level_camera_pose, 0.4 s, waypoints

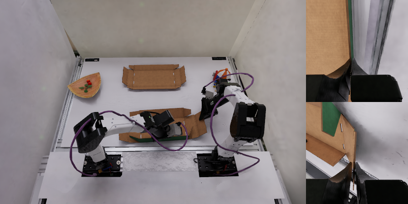R 262 876 414, -53 85 -3, 84 53 9, 7. L 25 905 303, 39 92 0, 6 -3 -100, 2. Camera 937, -1 86 51, 100 1 0
R566719353447585497584553509007 L506726326539592500506497400002

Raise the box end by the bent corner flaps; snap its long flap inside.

R562718356485599502599515505007 L506726326539592500506497400000
